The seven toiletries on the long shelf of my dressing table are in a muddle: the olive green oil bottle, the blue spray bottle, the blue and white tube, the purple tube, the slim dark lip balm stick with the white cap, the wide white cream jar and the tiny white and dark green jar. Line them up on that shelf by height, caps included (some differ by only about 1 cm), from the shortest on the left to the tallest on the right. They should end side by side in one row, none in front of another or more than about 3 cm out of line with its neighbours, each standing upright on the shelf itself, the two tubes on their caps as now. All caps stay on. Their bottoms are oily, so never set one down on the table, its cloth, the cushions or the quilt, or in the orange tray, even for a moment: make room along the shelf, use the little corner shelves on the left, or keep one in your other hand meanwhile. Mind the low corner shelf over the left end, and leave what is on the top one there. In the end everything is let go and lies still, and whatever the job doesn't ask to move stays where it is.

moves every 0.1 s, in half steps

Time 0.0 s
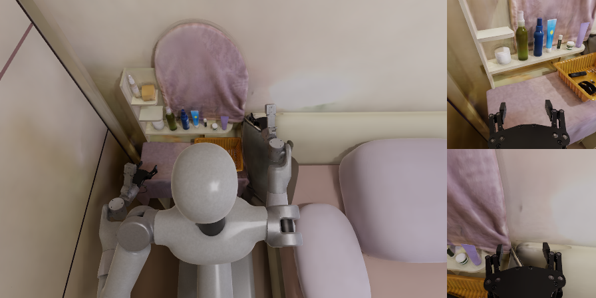C560 R548735439485529595599497516071e561759309 L413766382524530592597502474071e411736244

L501500508500498498500e500504504
L506500526502496494500e497516518
L514502553507492490500e491530538
L523504578507488486500e486540557
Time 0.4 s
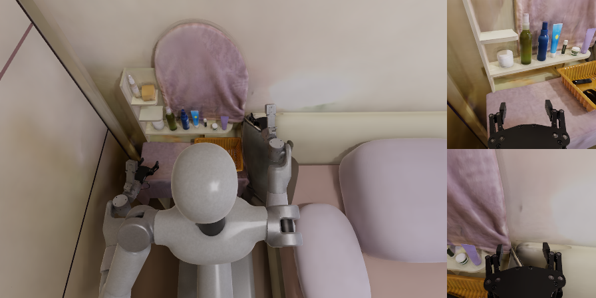C560 R548735439485529595599497516071e561759309 L414766389521526594598497479071e410740250

L534502596507486484500e483548577
L545502607505486486500e482548593
L555502610503488490500e481544605
L559500608500490494500e480536611
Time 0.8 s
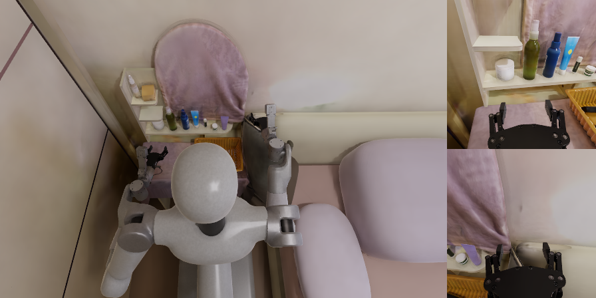C560 R548735439485529595599497516071e561759309 L422768410512523597599489490071e406748267

L557500604498490498500e478526615
L552498596498490504500e478514615
L543494581497490510500e481504607
L531492568497492514500e484496593
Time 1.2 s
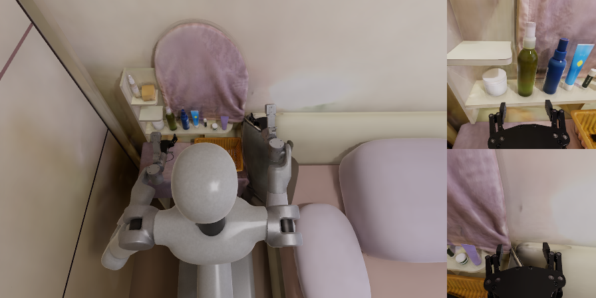C560 R548735439485529595599497516071e561759309 L431768428503525597600493499071e402751288

L520492553497492514500e487492577
L509492539499494512500e488490557
L507494522499498508500e492492536
L501498510e497496516
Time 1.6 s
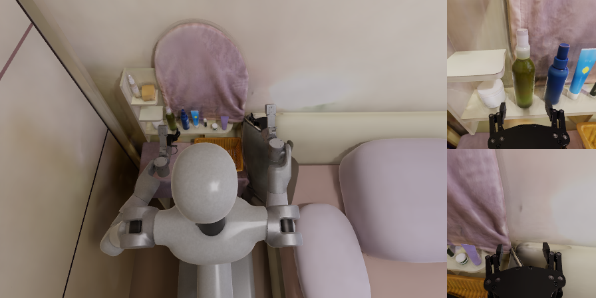C560 R548735439485529595599497516071e561759309 L433766434498526597600499503071e401750299

hold
hold
hold
hold
L499502512500500502485
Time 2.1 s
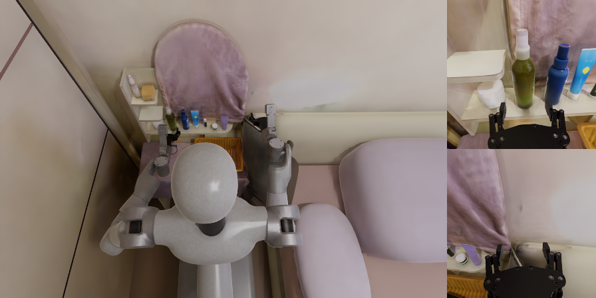C560 R548735439485529595599497516071e561759309 L432767435497526596600500503068e401750300

L499504522500500500485
L502502528500500500489
L502502530
L502498536
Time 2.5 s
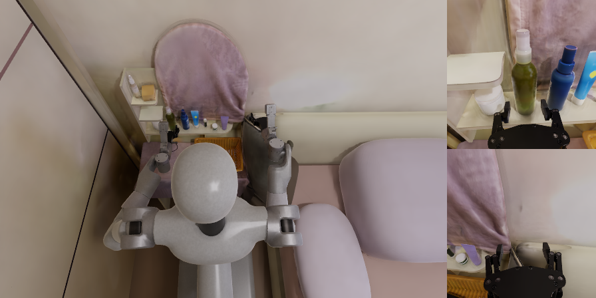C560 R548735439485529595599497516071e561759309 L432768440497527596600500503056e402750304

L499498538
L499498538
L502498536
L502496526
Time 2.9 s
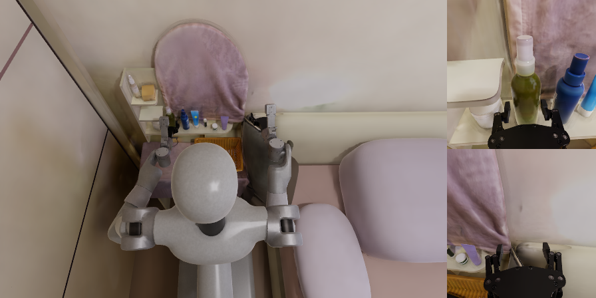C560 R548735439485529595599497516071e561759309 L432767447497527596600500503056e405750310

L503498518
L501500514
L501498512
L501498508
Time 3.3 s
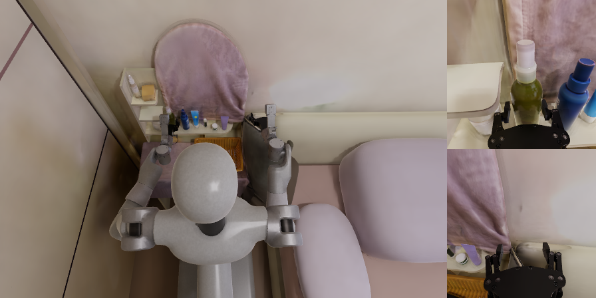C560 R548735439485529595599497516071e561759309 L432767450497527596600500503056e406749312

L502500504502500500476
L502500500502500500476
L502500500500500500484
L502500500500500500486
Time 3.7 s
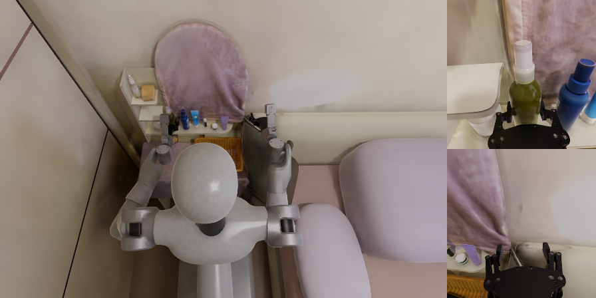C560 R548735439485529595599497516071e561759309 L432767450497526597600500503047e406749313

L502500500500500500486
L502500500500500500486
L502486500
L500474500
L498476502
L496482504
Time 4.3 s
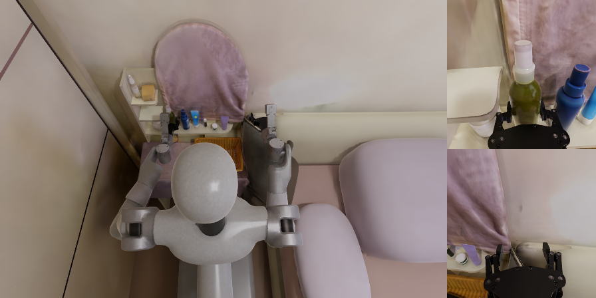C560 R548735439485529595599497516071e561759309 L432765450497527596600500503047e406749313

L498492502
L498492502
L498492502
L498492502
L498492502
L498494502
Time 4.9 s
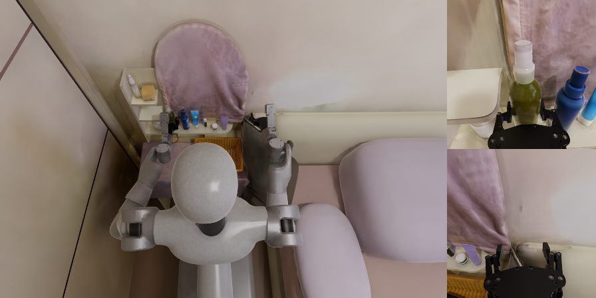C560 R548735439485529595599497516071e561759309 L432764450497526596600500503047e406749313

hold
hold
hold
R492498503e502500502
R471496512504496498500e504498506
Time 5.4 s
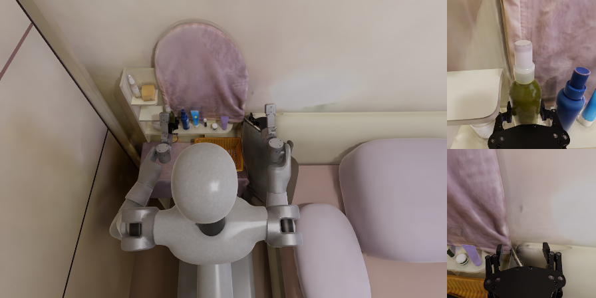C560 R547735439485529595599497516071e562759309 L432764450497526596600500503047e406749313

R440494522510494499500e507496513
R414496528512492499500e511494517
R392502529512490501500e514492525
R382510524514492503500e518490529
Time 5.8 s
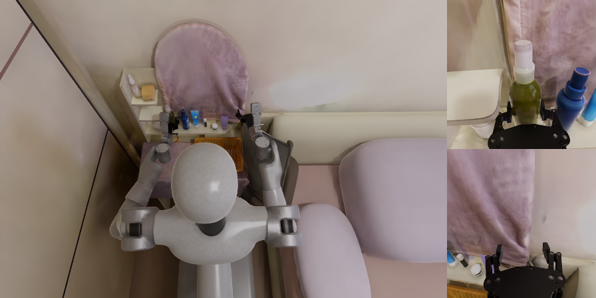C560 R529734445480520596598497521071e564757313 L432764450497526596600500503047e406749313

R379526516510496503500e520488529
R387548504506498502500e520486531
R402566493502502504500e520484531
R427588485496508504500e522484530
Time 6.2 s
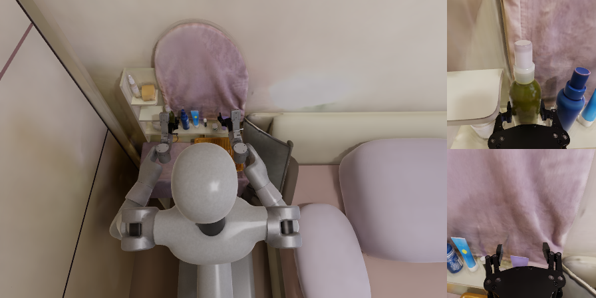C560 R507745445481516597598500519071e567755318 L432764450497526596600500503047e406749313

R449600479492510501500e520484529
R476606474490514497500e518484525
R498604472488516495500e516484523
R510592473488516495500e515486519
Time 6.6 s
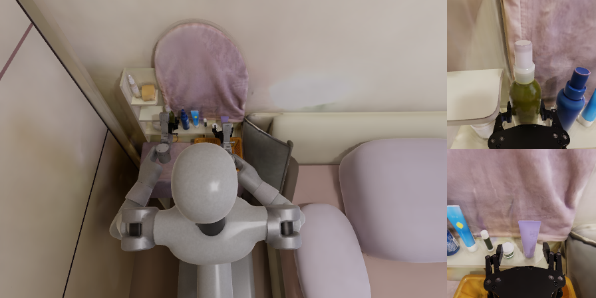C560 R503766439492524597600502508071e571752323 L432764450497526596600500503047e406749313

R518568477492512495500e511490515
R513540487496508496500e507494509
R508516497e504496504
hold
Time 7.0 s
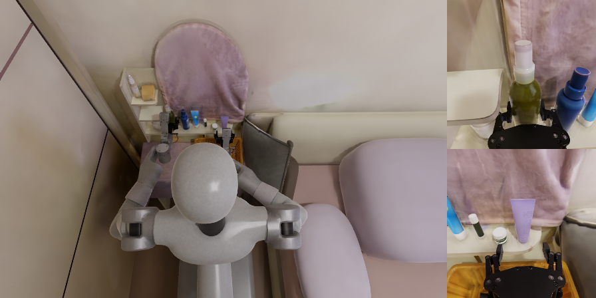C560 R505774436497526596600499503071e572751325 L432764450497526596600500503047e406749313

hold
hold
hold
R501500512500500500475
R502502526500500500475
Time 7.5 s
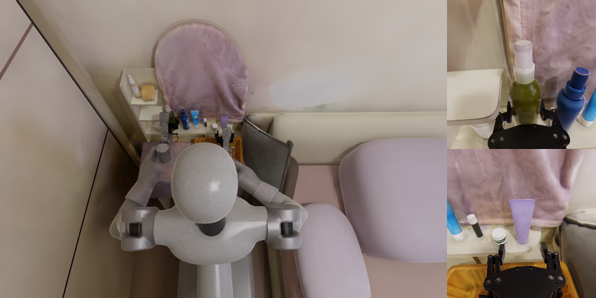C560 R506774438497527596600499503057e572750326 L432764450497526596600500503047e406749313

R500500534500500500482
R500498534
R499496540
R499496542
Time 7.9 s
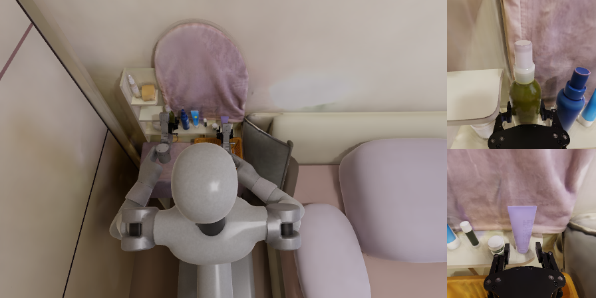C560 R506775445497527596600499503046e569749329 L432764450497526596600500503047e406749313

R497494540
R496496528
R499496520
R499498516
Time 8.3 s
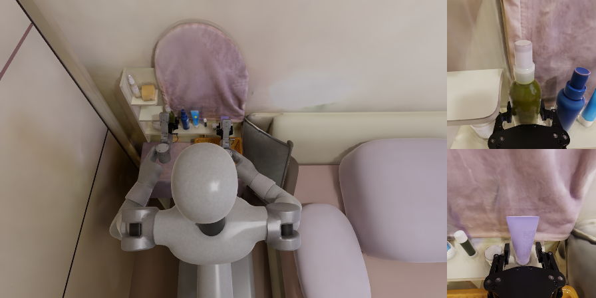C560 R506774450497527596600499503046e567748332 L432764450497526596600500503047e406749313

R499496512
R497496508
R498498506500498502473
R498498502500498502473
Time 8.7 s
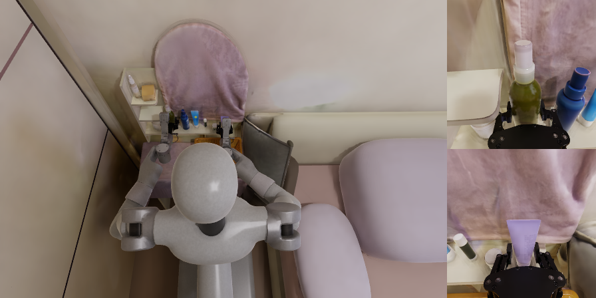C560 R505774451497527596600500504036e566748333 L432764450497526596600500503047e406749313

R500498502500500500482
R502498502500500500486
R500498500500500500486
R500498500500500500486
R500486500
R500474500
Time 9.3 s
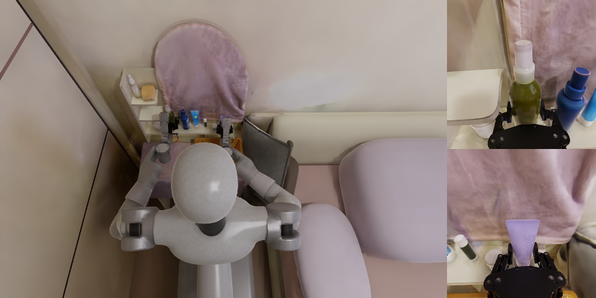C560 R505773451496527596600499504034e567748333 L432764450497526596600500503047e406749313

R500478502
R500490502
hold
hold
R503500484 L501500482
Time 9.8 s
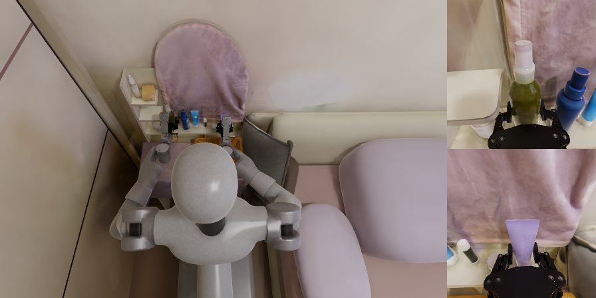C560 R505770451497527596600500504034e568748333 L432764450497526597600500503047e405749312

R504500466 L502500466
R517504451 L513506449
R528506442 L526506440
R546508449 L546506447498504500490
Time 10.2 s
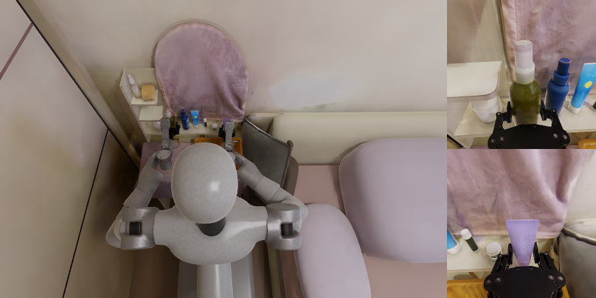C560 R509770442496526596600500504034e574748327 L436763441497526597600500503047e404750306

R557508458 L559506458498508500490
R566504468 L568506471500510500490
R566504474 L573506481500512500490
R567504480 L575504489498514500490
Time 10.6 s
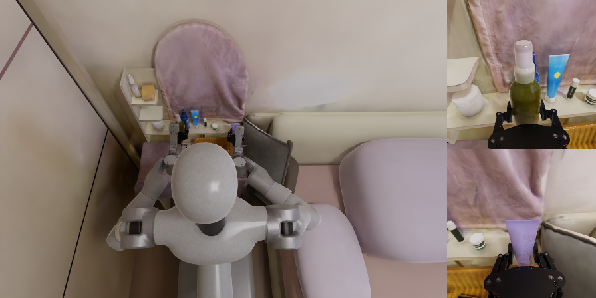C560 R522770437496527596600500504034e585747321 L449764435504526596600500496047e406752304

R569504483 L575500495500514500490
R543502489 L576498499500512500490
R517502493 L576502501500512500490
R498502496 L574502501500512500490
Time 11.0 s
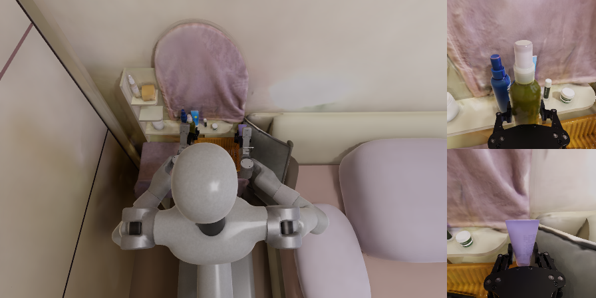C560 R529770435497527596600499504034e590744317 L463764435512526596599500488047e410753307

L574502501500514500490
L576502501500514500490
L574502501500512500490
L576502501500512500490
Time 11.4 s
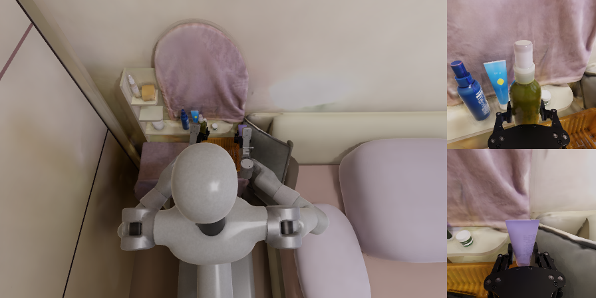C560 R529770435497527596600499504034e591744317 L477764436520525595598500479047e415754311

L576500501500514500490
L576500503498514502490
L574500505500512502490
L573498511500514500490
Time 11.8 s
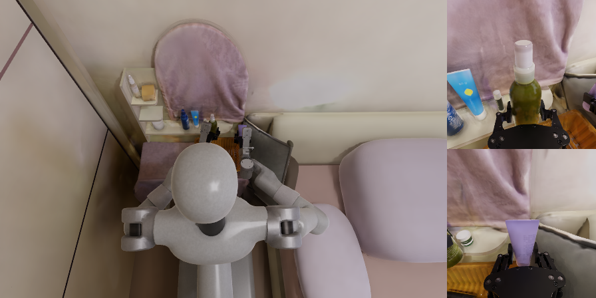C560 R529770435497527596600500504034e591744317 L492764437529526592596500470047e421754317

L573500515500514500490
L562500530500508500490
L554500538
L534498528
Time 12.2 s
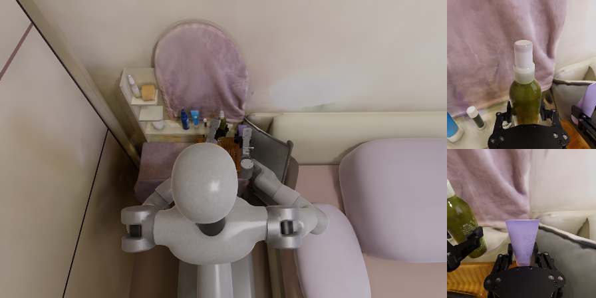C560 R529770435497527596600500504034e591744317 L503764443533526591594500466047e428753324

L522498526
L516500529
L516498529
L514498525e506484528
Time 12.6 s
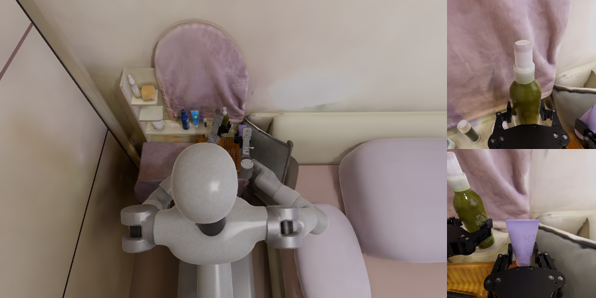C560 R529770435497527596600500504034e591744317 L506764448533526591594500466047e432751328

L511498519e500484524
L507502515
L505508510
L509508509
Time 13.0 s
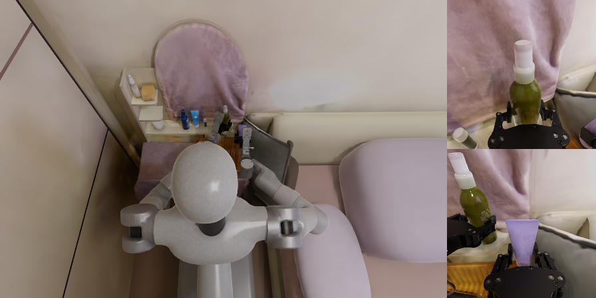C560 R529770435497527596600500504034e591744317 L506765451533526591594500466047e432749332

L510508507
L508510505
L506510500e493492510
L504506498e489492509
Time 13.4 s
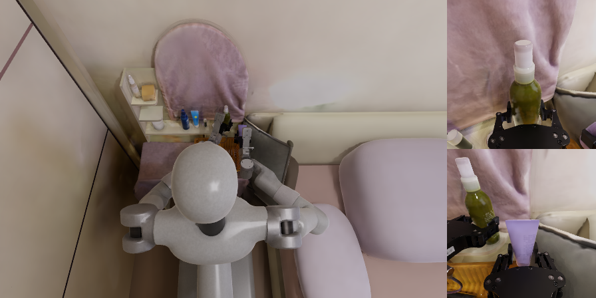C560 R529770435497527596600500504034e591744317 L508766452533526591594499466047e433748333

hold
hold
L502502500500502500514
L502502500500502500514
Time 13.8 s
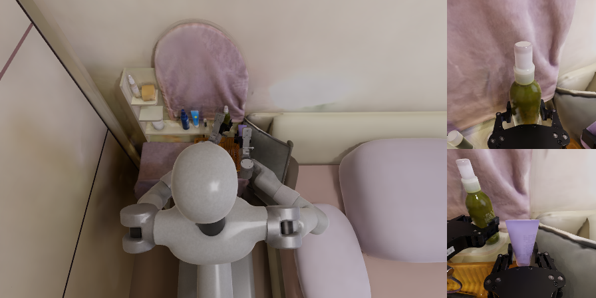C560 R529770435497527596600500504034e591744317 L507766452534525591594500465053e432747334

L500502498500500500511
L500506496
L500506498
L502504498
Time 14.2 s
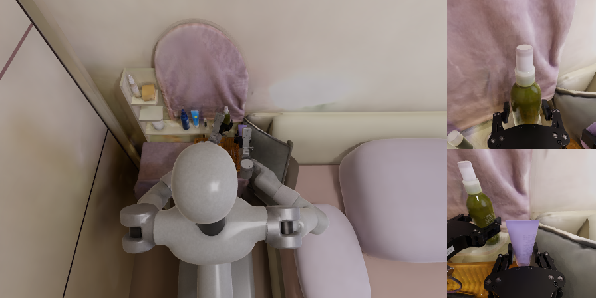C560 R529770435497527596600500504034e591744317 L507766452533525591594500466059e432747334

L502504500
L500502500
hold
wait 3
L495500486
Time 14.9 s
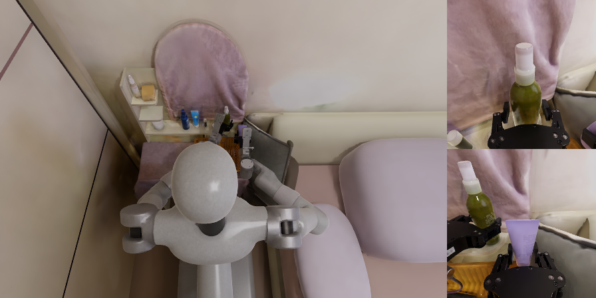C560 R529770435497527596600500504034e591744317 L508766452534525591594500465059e431748333

L490500473
L475506460
L465508456
L453512461498490502493
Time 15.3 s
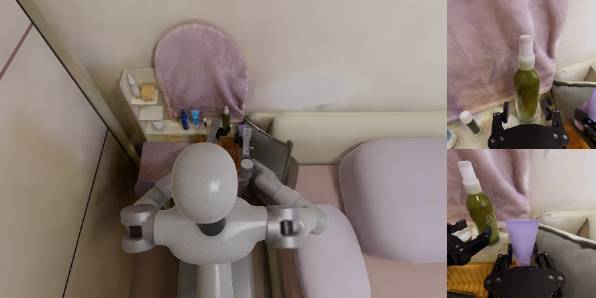C560 R529770435497527596600500504034e591744317 L502767444532525591594500467058e426750327

L446512468498480502493
L446512474500474500485
L443514480500470500488
L447514486500472500482
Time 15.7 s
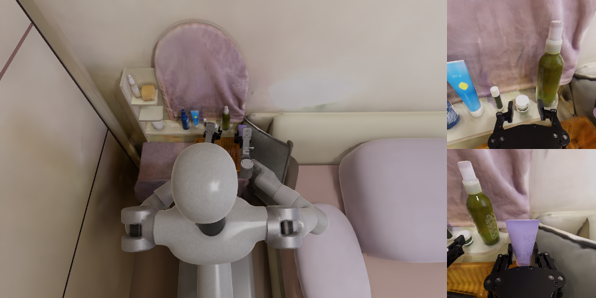C560 R529770435497527596600500504034e591744317 L491769440514526596599501485042e425753321

L458510491500476498488
L464508494500480498493
L480504497500490500500
L482504499500494500494
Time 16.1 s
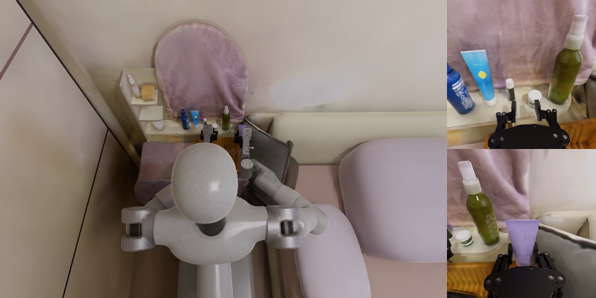C560 R529770435497527596600500504034e591744317 L485771439504526597600500496032e427755318

L480504499500494500494
L478504499
L480502499500496500500
L482502501
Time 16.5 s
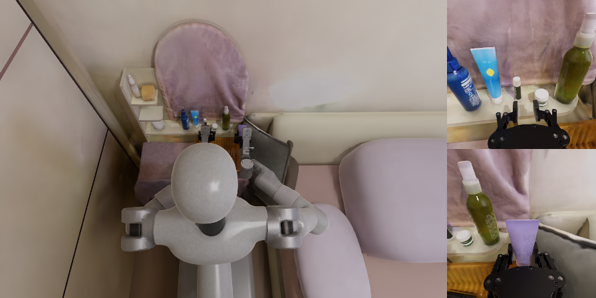C560 R529770435497527596600500504034e591744317 L482771438502526597600500498028e426755317

L484504499500496500500
L482504499500494500500
L486502499
L492500501
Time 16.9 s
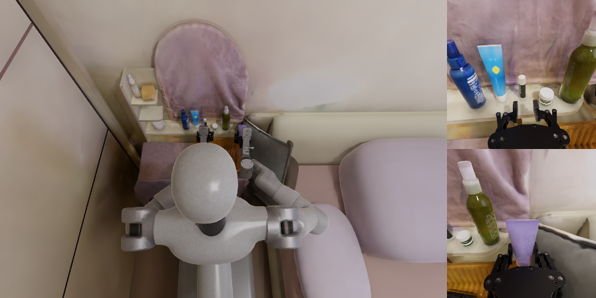C560 R529770435497527596600500504034e591744317 L479772438500526597600499501028e425755317

L496500502
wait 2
L497502518
L496504536
L497502544
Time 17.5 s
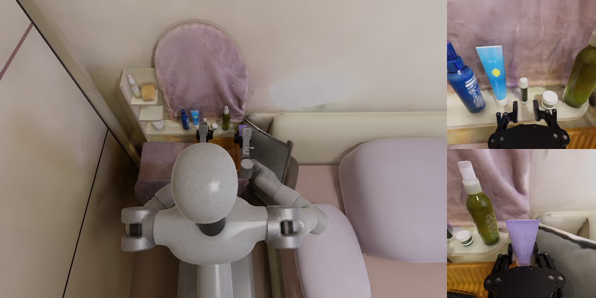C560 R529770435497527596600500504034e591744317 L479773442499526597600500501028e427755319

L497502544
L499500542
L499498538
L502496528
